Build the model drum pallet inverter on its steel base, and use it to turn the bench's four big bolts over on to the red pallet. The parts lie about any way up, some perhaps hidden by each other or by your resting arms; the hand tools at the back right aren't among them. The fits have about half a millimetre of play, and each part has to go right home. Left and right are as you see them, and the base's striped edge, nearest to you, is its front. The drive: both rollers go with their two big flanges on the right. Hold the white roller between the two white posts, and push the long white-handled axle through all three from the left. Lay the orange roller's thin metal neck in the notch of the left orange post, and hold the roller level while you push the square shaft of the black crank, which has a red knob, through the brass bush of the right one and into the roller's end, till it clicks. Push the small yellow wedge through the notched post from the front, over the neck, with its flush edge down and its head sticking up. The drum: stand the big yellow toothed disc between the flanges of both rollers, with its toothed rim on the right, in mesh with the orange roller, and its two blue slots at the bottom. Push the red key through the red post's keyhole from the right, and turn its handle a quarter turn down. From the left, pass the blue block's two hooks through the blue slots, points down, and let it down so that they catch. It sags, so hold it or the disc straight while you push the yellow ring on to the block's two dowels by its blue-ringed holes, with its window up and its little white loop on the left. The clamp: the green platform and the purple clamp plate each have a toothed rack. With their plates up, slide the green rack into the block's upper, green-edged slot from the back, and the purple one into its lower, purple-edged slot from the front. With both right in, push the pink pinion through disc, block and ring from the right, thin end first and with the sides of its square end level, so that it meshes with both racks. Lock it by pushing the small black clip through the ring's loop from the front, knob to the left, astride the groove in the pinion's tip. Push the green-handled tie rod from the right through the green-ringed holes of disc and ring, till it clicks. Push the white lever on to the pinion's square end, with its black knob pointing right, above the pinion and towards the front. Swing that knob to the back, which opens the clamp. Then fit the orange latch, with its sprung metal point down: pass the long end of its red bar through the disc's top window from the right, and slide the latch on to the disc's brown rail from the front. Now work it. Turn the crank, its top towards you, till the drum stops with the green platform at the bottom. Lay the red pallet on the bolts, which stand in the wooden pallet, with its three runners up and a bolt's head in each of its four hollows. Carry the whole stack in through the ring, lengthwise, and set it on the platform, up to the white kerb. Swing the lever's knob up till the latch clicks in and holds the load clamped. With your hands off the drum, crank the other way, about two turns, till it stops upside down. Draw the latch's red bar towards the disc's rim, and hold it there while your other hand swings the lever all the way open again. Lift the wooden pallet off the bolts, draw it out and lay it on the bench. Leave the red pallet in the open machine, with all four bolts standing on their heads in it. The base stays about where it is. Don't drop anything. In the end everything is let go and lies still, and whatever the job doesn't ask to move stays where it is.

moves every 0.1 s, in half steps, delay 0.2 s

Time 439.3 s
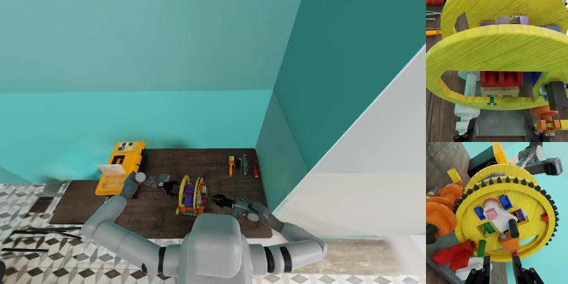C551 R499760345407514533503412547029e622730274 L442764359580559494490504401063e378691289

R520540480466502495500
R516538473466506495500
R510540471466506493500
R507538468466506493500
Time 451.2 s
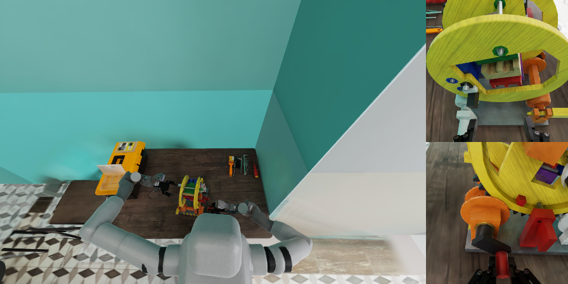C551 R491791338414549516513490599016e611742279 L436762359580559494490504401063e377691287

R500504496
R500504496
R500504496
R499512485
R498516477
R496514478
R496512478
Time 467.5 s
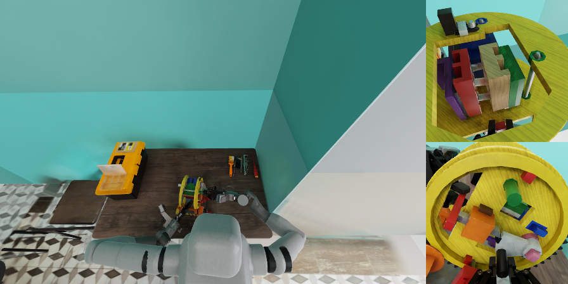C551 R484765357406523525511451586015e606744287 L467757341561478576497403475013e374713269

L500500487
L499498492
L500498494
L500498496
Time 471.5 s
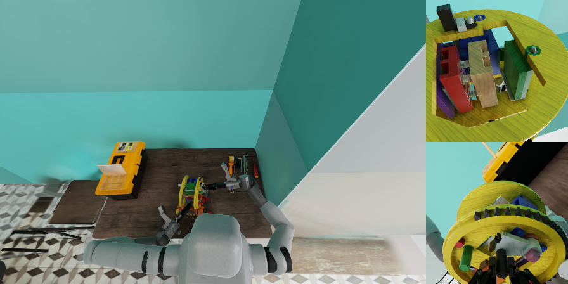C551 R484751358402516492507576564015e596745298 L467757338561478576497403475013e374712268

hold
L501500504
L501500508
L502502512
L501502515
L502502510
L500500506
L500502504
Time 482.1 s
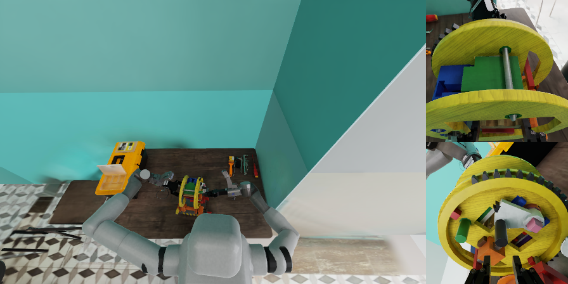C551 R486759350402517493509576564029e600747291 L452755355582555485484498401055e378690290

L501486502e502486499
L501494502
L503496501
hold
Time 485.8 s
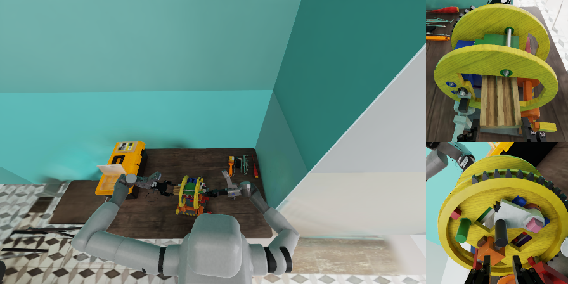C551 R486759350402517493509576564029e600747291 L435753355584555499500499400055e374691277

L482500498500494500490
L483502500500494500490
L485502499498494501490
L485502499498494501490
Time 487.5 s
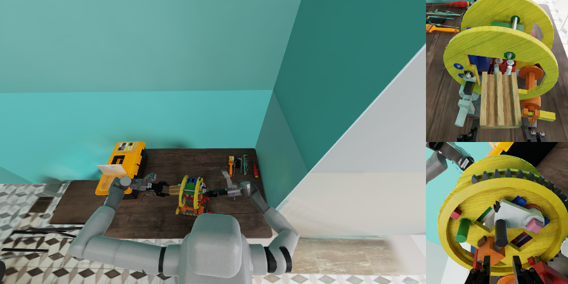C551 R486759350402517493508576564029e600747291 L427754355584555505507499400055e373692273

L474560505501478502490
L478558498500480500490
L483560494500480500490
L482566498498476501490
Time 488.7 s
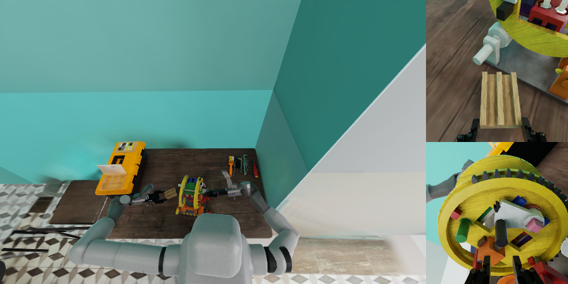C551 R486759350402517493508576564029e600747291 L414784357574557535544497410055e372697269

L496518501496494500490
L498516501496494500490
L497516499496494500490
L497518499496496500490
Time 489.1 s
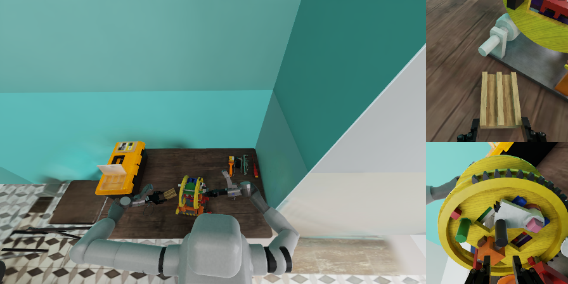C551 R486759350402517493508576564029e600747291 L412788358573557538550494413055e372698270

L497516499496496500490
L499510498
L501504497
L502502499
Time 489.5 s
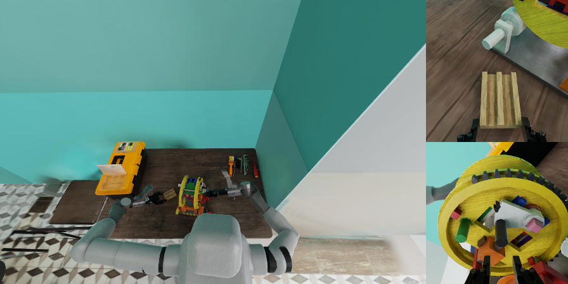C551 R486759350402517493508576564029e600747291 L411790358572558539552492415055e372698271

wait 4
L502508499
L502514499
L499516498
L499510498
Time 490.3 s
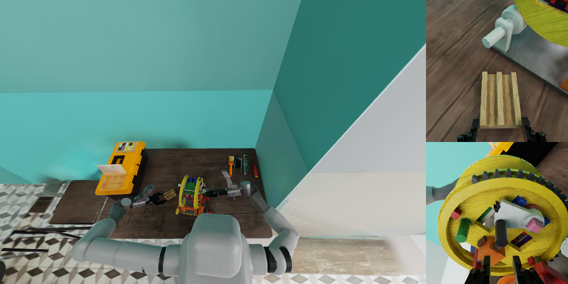C551 R486759350402517493508576564029e600747291 L412792358572558539552492415055e372698272

L500510500
L501512502
L500512500
L499510498
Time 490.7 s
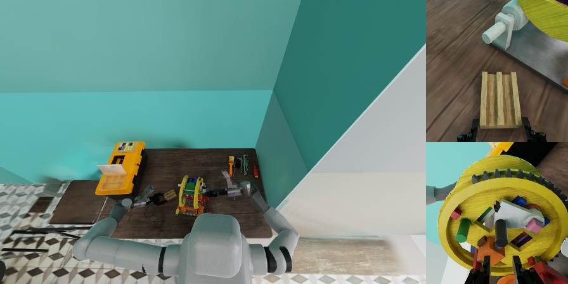C551 R486759350402517493508576564029e600747291 L411794358572558539552492415054e373699273

L500506500
L500504500
hold
hold
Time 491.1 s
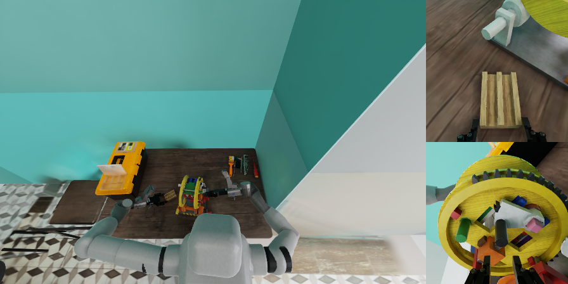C551 R486759350402517493508576564029e600747291 L411795358572558538552492415054e373699275

hold
hold
L502500499500500500517
L500500500500500500517
L500500500500500500514
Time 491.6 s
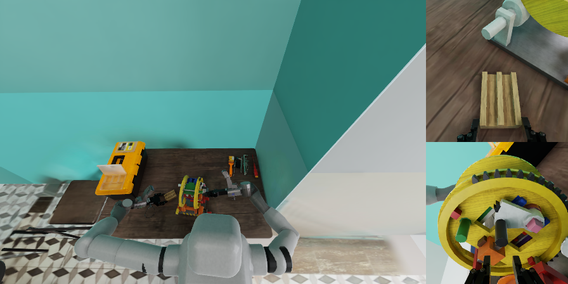C551 R486759350402517493508576564029e600747291 L411795358572558539552492415055e373699275

hold
hold
hold
hold
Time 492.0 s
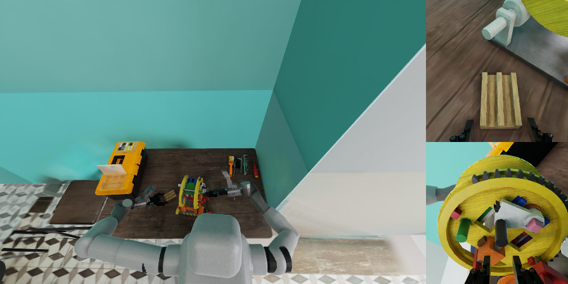C551 R486759350402517493508576564029e600747291 L411795358572558539552492415070e373699274

L488484491
L476470486
L469440490
L475416494
L482398502
L489394504
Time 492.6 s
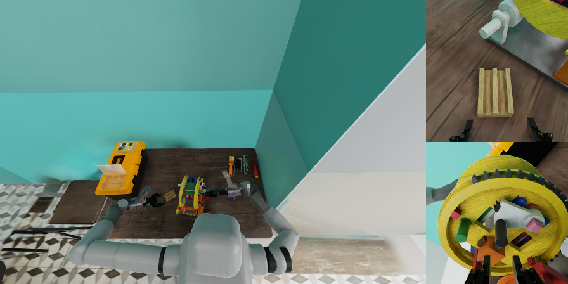C551 R486759350402517493508576564029e600747291 L407787354572559537552490415070e372697266

L495430508
L497470510
L501494502
hold
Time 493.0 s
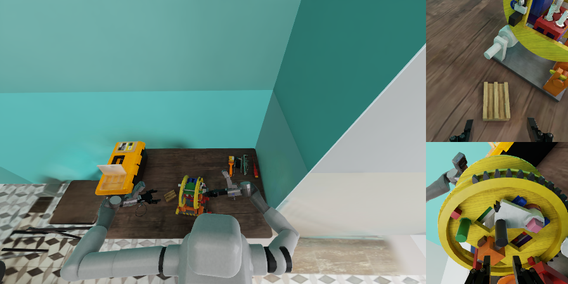C551 R486759350402517493508576564029e600747291 L405774354572558538552491415070e372697257

hold
L498496501
L498496501
hold
hold
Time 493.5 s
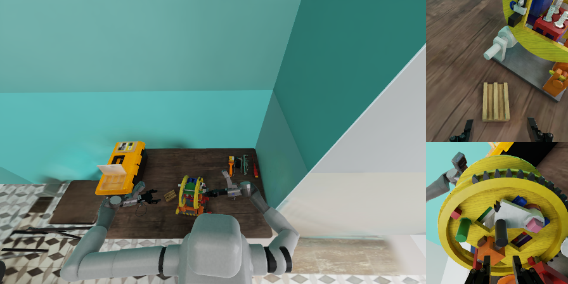C551 R486759350402517493508576564029e601747290 L405773354572558538552491415070e372697257

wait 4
R515500488
R526500478
R528502479
R515500488
R512500491500500500540
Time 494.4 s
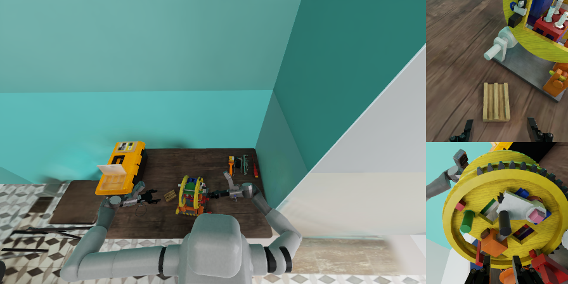C551 R489759347402517493508576564029e603746288 L405773354572558539552492415070e372697256

R513498489501500502540
R515498488500500500528
R513500489500500500509
R512498491
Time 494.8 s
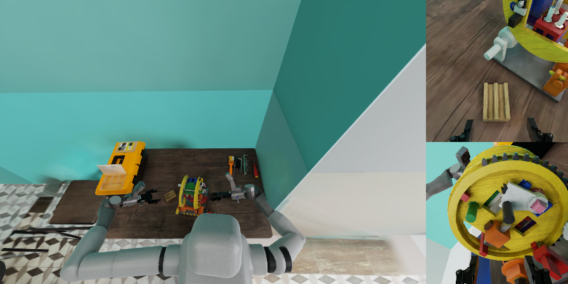C551 R492759344402517493508576564069e606745286 L405773354572558539552492415070e372697256

R512500491
R512498491
R507498495
hold
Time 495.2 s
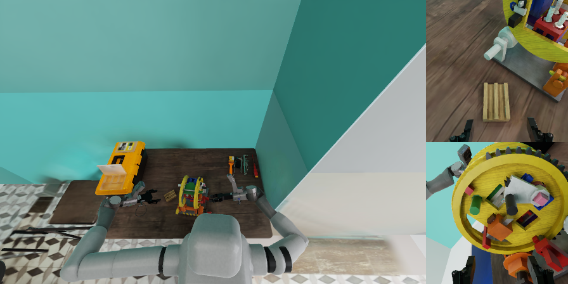C551 R494759343402517493508576564070e608744284 L405773354572558539552492415070e372697256

hold
hold
hold
hold
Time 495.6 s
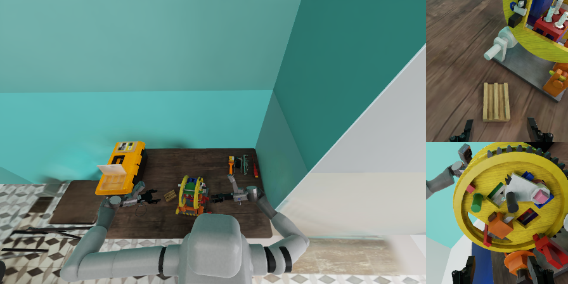C551 R495759342402517493508576564070e608744283 L405773354572558539552492415070e372697256

hold
hold
hold
hold
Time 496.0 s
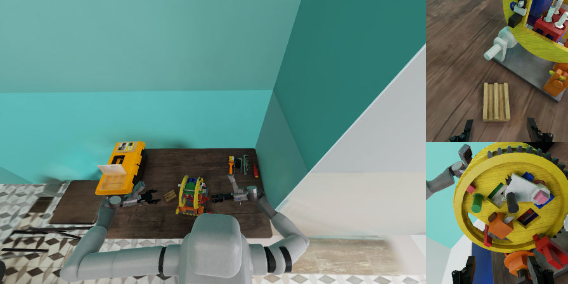C551 R495759342402517493508576564070e608744283 L405773354572558539552492415070e372697256

hold
hold
hold
hold
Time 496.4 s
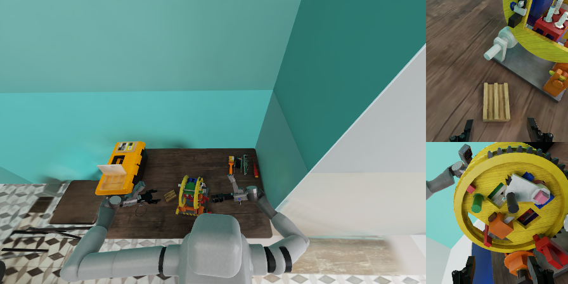C551 R495759342402517493508576564070e608744283 L405773354572558539552492415070e372697256

hold
hold
hold
hold
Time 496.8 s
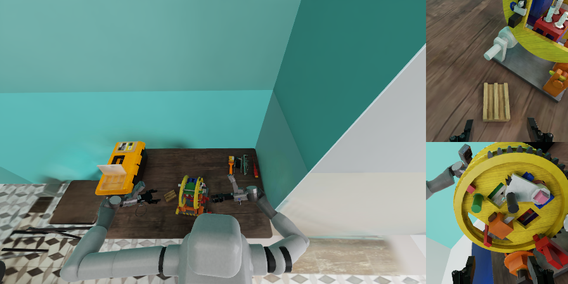C551 R495759342402517493508576564070e608744283 L405773354572558539552492415070e372697256

done
